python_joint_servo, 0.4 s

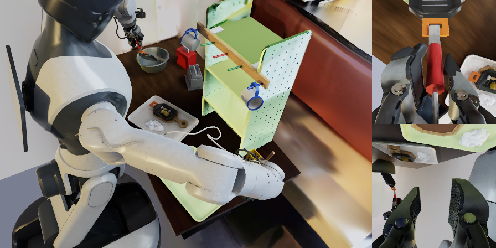R joints 28 -35 -69 -80 101 34 59, 334 -287 132, -19 73 -66, -93 -35 -12, 30. L joints -81 -62 114 -123 -92 15 -9, 331 454 252, 24 18 -95, 67 -74 3, 15. Camera -40 -735 1077, 31 57 -76, 88 -47 0
right.servo_j([0.488, -0.606, -1.208, -1.393, 1.757, 0.601, 1.029])
right.gripper.move(0.030)
left.servo_j([-1.414, -1.078, 1.991, -2.148, -1.599, 0.268, -0.165])
left.gripper.move(0.015)

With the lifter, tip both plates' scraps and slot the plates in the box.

left.servo_j([-1.260, -1.068, 1.893, -1.762, -1.726, 0.400, -0.592])
left.gripper.move(0.000)
